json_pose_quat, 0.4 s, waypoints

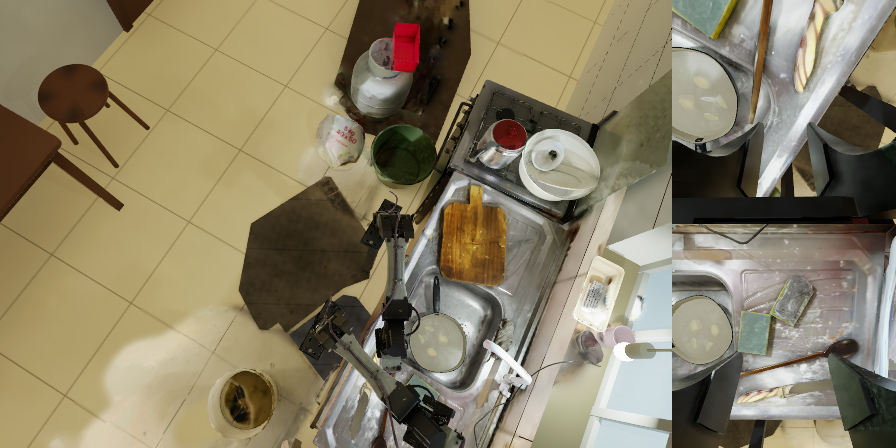R 420 -330 277, 66 0 -75, 0 -100 0, 86. L 226 -172 130, 25 -44 -86, -88 -48 -1, 44. Camera 111 -330 1638, -16 28 -95, 87 49 0
{"right": {"position": [0.420, -0.330, 0.277], "rotation": [0.000, -0.936, 0.002, -0.351], "gripper": 0.086}, "left": {"position": [0.226, -0.172, 0.130], "rotation": [0.130, 0.829, -0.493, 0.228], "gripper": 0.044}}

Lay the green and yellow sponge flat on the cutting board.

{"right": {"position": [0.420, -0.327, 0.271], "rotation": [-0.002, -0.937, 0.003, -0.351], "gripper": 0.087}, "left": {"position": [0.232, -0.036, 0.218], "rotation": [0.077, 0.891, -0.336, 0.297], "gripper": 0.043}}
